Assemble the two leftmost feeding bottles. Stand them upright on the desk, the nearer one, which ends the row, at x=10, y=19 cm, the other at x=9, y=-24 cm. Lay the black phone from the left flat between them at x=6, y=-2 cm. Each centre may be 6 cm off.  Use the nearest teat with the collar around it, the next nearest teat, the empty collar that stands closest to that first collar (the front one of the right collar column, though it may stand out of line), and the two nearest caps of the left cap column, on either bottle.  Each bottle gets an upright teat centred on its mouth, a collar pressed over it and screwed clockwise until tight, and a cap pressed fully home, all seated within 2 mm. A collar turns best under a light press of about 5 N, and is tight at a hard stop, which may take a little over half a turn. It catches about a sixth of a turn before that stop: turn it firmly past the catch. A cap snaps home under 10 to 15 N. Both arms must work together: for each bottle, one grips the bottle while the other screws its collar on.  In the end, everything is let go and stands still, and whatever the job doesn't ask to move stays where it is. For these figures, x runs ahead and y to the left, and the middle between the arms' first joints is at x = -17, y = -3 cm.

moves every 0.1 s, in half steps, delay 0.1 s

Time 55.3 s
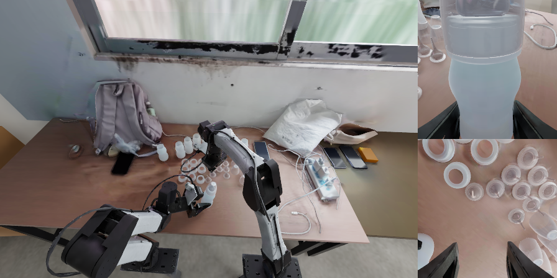C548 R508670355499600503568498573048 L497681326587535534539491408049

R460520514502490501500 L434458492525510491490
R468516515502492501500 L447460491525512491490
R471516512502492501500 L450458501532510491490
R474516511502494501500 L442456515534506490490
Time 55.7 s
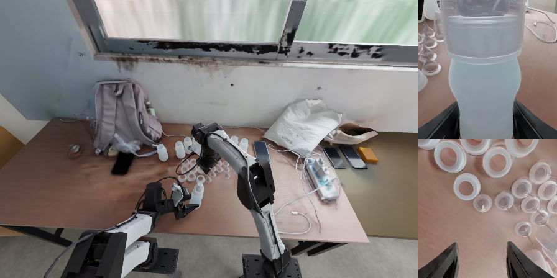C548 R503673355499600503565498576048 L485682324586536536542487410049

R474514511502494501500 L446452525538506492490
R476516512 L446450541542502492490
R478516511 L442456552544498492490
R478516511 L434464555540492493490
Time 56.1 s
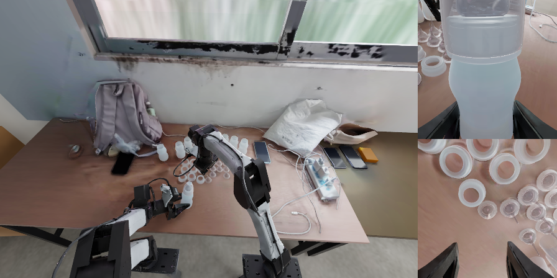C548 R500675355500600502563499577048 L474682326585532541547487413049

R478516511502498501500 L434468561537488494490
R476518510 L434470566537484494490
R480516511 L446470558533488494490
R483516510500500500500 L451474551522488489490
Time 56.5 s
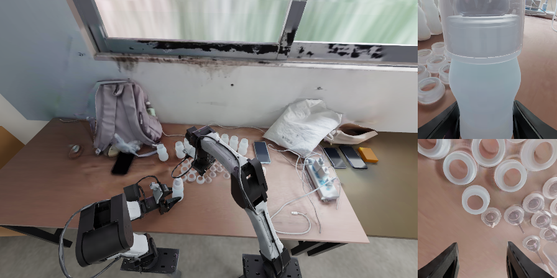C548 R497678355500600501562499578048 L464683335581526553556495417049

R482514512 L451474551520486489490
R485512509 L465474537513490490490
R487512505 L473486523502492486490
R486512507 L473490523507494488490
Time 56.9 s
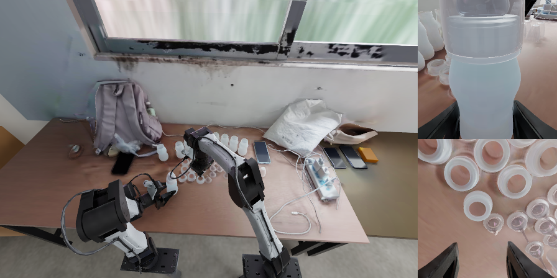C548 R496680356501600501562499578048 L456684342576520562563501423049

R488512508 L478492517506496490490
R485514509500500500500 L490498504503498488490
R485512509 L493496501508500490490
R488512508 L494504498506502490490
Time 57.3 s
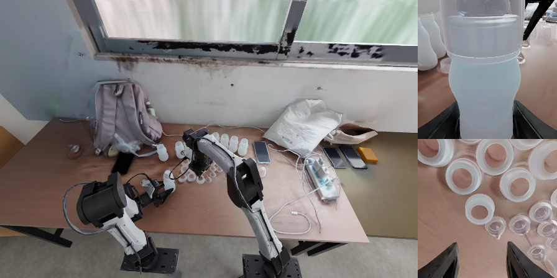C548 R494681356501600501562499578048 L453686345573517566567501426049

R490510504 L498504495502504490490
R491510507 L500500496505504493490
R491510507 L500492500510504498490
R489510506 L501494498508504497490
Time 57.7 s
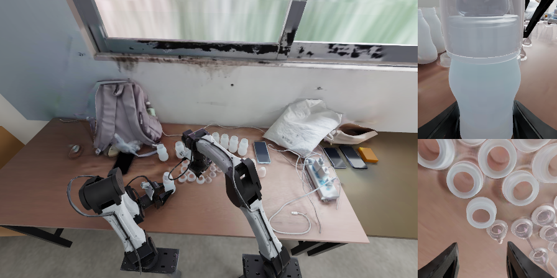C548 R494683356501600500562499579048 L452689345573515567568498426049

R488510508 L501498498506504496490
R488510508 L499500497
R490508509
R492504510
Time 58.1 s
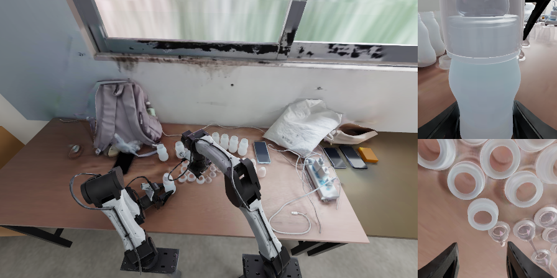C548 R493684356502600499562499579048 L453690344575512566566500425049

R492504510
R492504510 L497498501
R492504508 L497498501
R496502505
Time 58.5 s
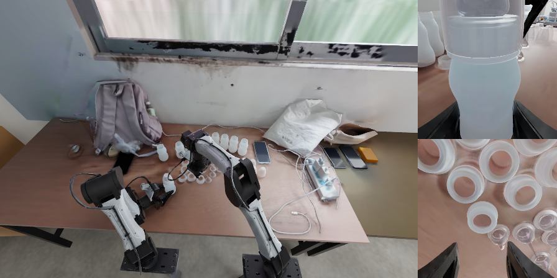C548 R492684356501600500562499578048 L453690344575511565566499425049

hold
hold
hold
hold
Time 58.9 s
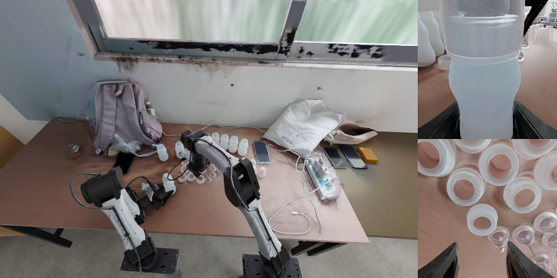C548 R492684357501600501562499578048 L453690344575511565566499425049

hold
R498518499498500499500
R498534499496500498500
R500536496495500496500
R505540489493500495500
R505540487493500495500
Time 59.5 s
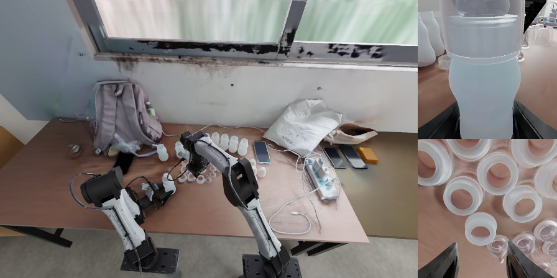C548 R491687358500600502562499578048 L453690344575511566566499425049

R509538484493500495500
R511538483493500495500
R511536483493500495500
R511534483493500495500
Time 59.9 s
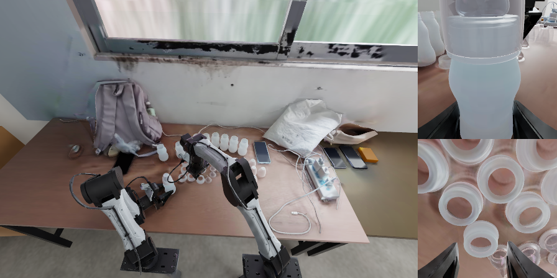C548 R490691359500600502562499578048 L452690344575511566566499425049

R511530485493500495500
R511530483493500495500
R511530485493500495500
R513528484493500495500
